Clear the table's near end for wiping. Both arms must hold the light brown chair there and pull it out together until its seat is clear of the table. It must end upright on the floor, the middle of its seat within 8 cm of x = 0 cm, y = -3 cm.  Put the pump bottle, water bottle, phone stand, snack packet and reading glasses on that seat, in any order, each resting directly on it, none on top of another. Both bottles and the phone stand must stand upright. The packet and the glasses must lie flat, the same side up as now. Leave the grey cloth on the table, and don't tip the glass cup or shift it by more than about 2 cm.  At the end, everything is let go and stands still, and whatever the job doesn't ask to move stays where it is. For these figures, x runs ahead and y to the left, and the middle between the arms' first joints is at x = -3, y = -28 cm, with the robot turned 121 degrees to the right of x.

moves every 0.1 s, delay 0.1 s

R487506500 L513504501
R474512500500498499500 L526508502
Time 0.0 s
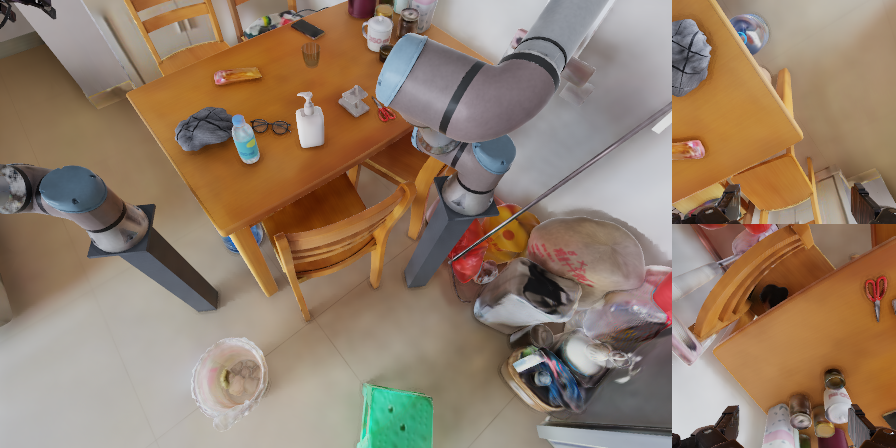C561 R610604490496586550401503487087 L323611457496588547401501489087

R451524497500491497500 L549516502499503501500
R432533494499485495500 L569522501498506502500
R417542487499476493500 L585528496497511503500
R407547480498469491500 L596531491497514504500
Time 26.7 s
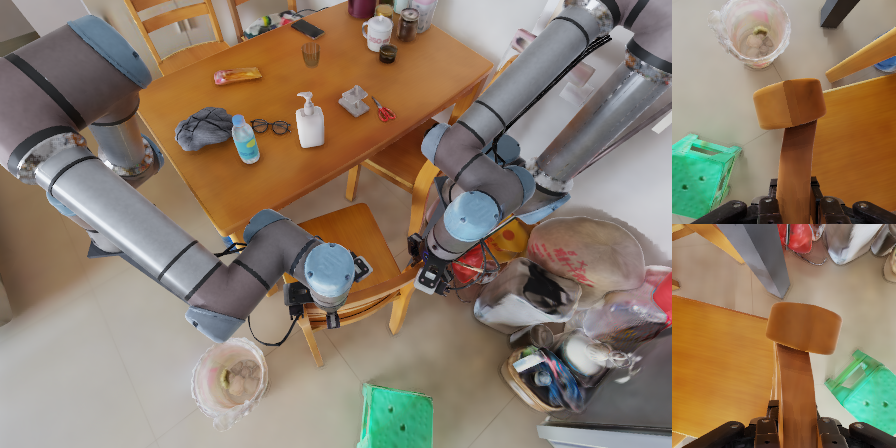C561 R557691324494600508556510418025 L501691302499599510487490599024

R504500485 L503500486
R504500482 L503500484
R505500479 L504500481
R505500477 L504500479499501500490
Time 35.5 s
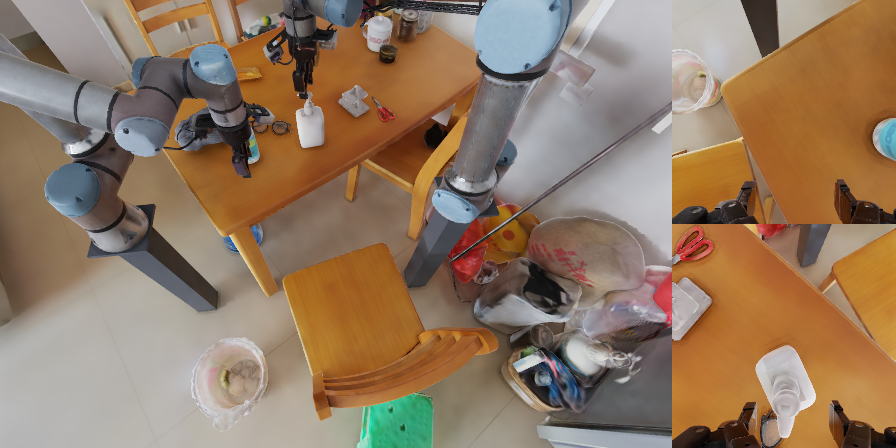C561 R483659452500600500480500402062 L445674392500600500491500600066

R497502508
R499501504
R500500503
R500500502
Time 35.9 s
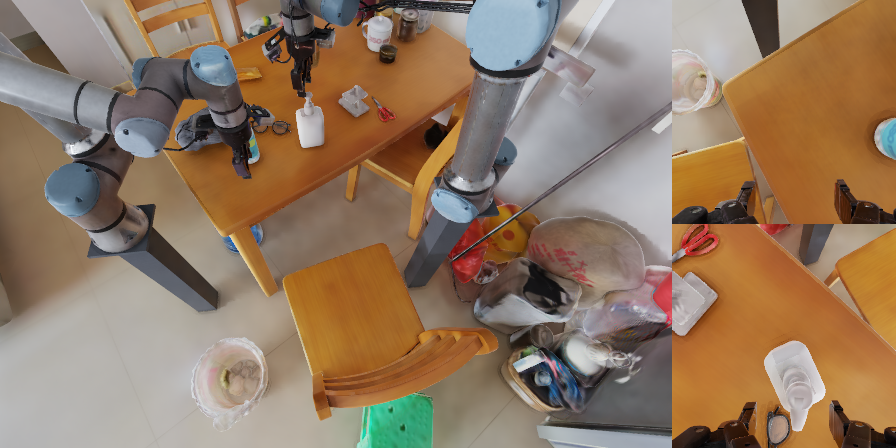C561 R482659454500600501480500402062 L445674392499600500491500600066

hold
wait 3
R504507494500503500500
R507513489500505500500
R507524489499505500500
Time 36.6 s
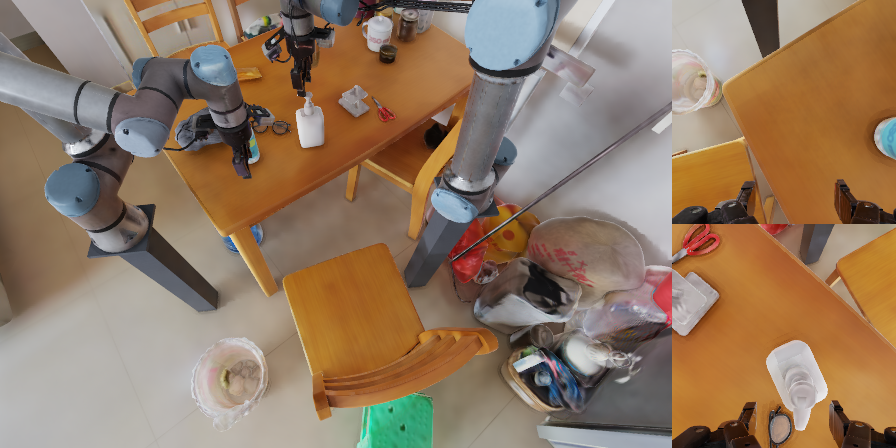C561 R482661454500600501478501402062 L445674392500600500491500600066

R506532490500504500500
R504536493
R502538496
R501537497
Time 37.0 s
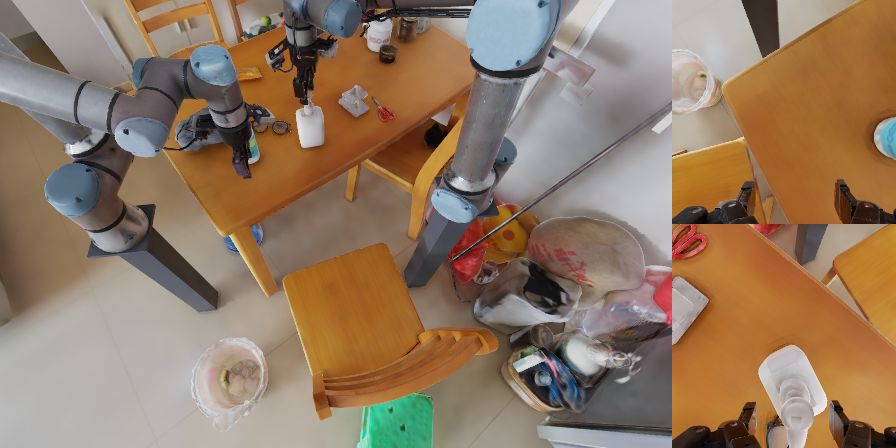C561 R483667452500600501475501403062 L445674392500600500491500600066

R501534498
R500526498
R500519498
R500513498499500499460
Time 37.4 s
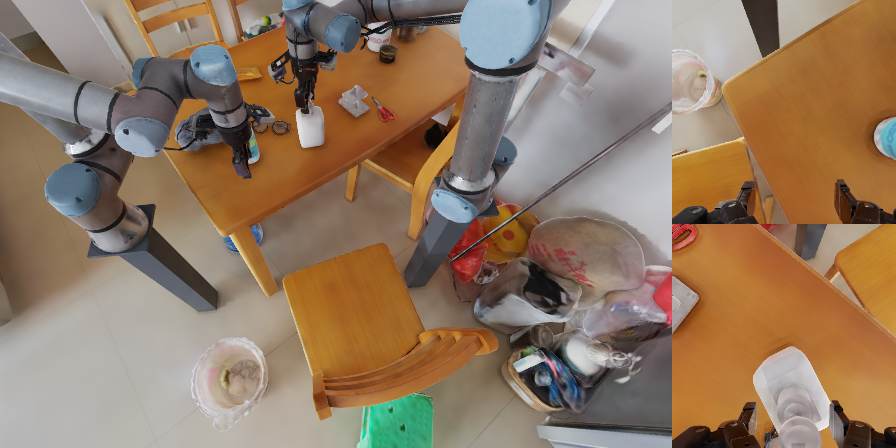C561 R483674452500600501475501403062 L445674392500600500491500600066

R501508498499500499460
R501505498499500500460
R501503498
R501502498500500500460
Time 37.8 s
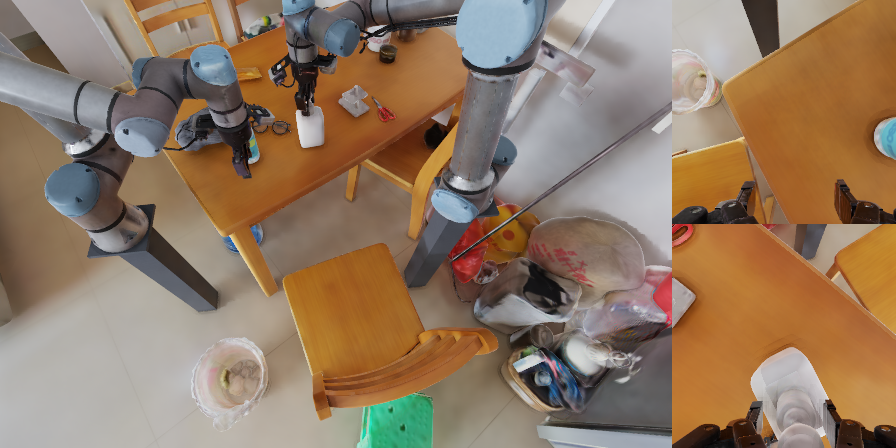C561 R484676452500600500475500403037 L445674392500600500491500600066

R500502499500500500463
R501498499500500500470
R501495499500500500470
R501482499500500500470
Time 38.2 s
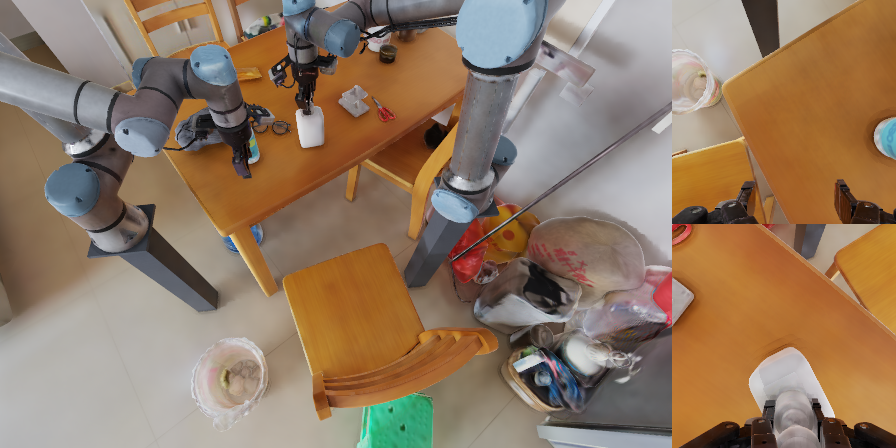C561 R483676452500600500475500403031 L445674392500600500491500600066

R501469499
R500460500
R500455500
R500465500
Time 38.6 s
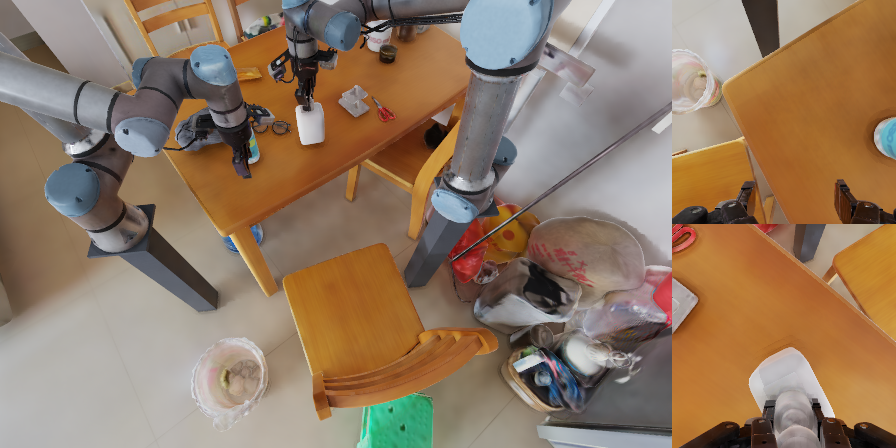C561 R484669452500600500475500403031 L445674392500600500491500600066

R500475500
R500485500
R500491500
R500495500
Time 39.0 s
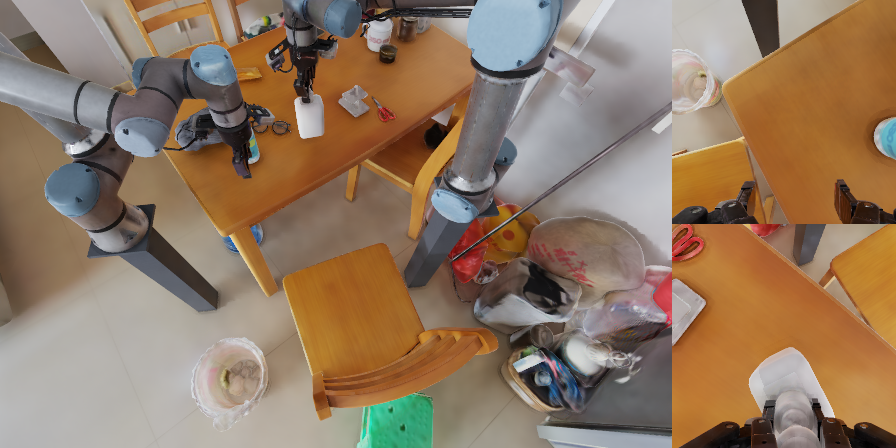C561 R484664452500600500475500403031 L445674392500600500491500600066

hold
hold
R500502500
R500503500
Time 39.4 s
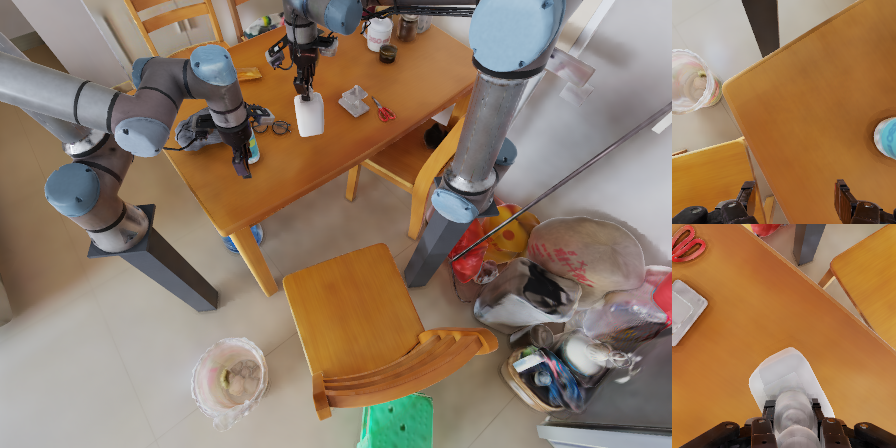C561 R484663452500600500475500403031 L445674392500600500491500600066

R500503500
R500503500
R500503500
hold
hold
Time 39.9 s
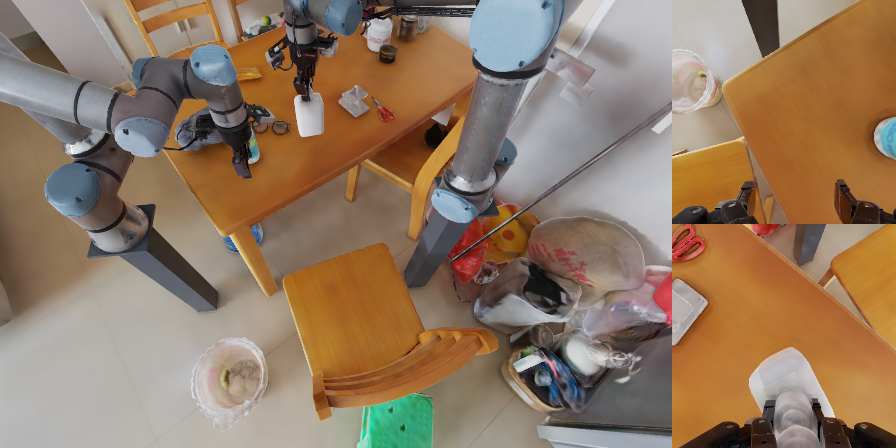C561 R484663452499600501475500403031 L445674392500600500491500600066

hold
hold
hold
hold
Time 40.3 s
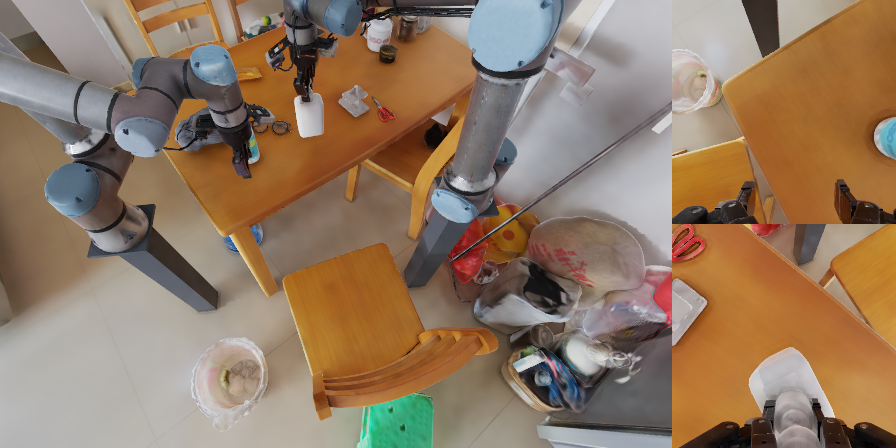C561 R484664452500600500475500403031 L445674392500600500491500600066

hold
R507499487
R514500475
R526501452
R535502433
R544504418
R549506408
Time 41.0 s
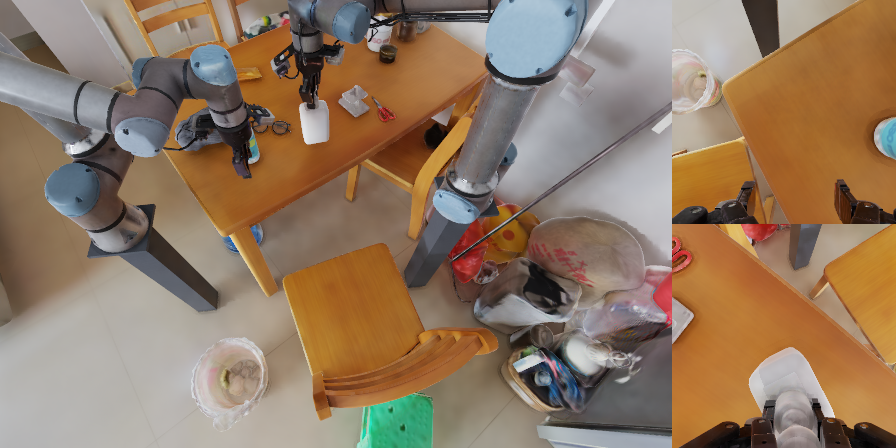C561 R490664440500600500475500403031 L445674392500600500491500600066

R553509402
R555511399
R556514398
R556516398501500500490
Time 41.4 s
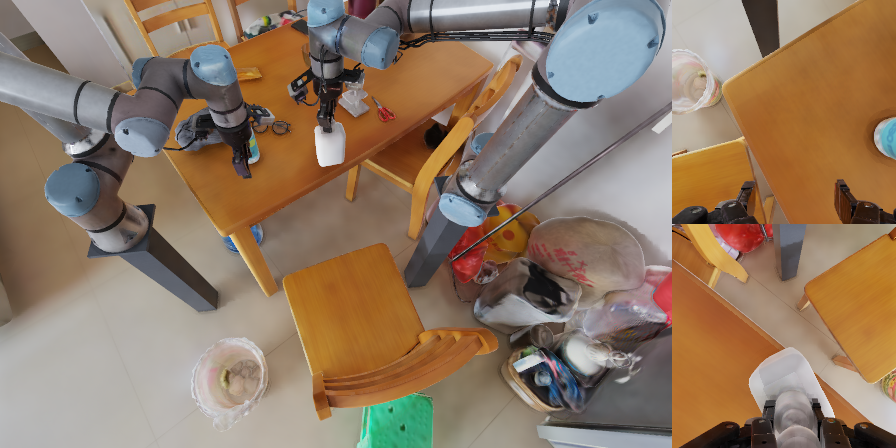C561 R503667417500600500475500403031 L445674392500600500491500600066

R556518398
R556520399
R556524399502500501490
R556526400
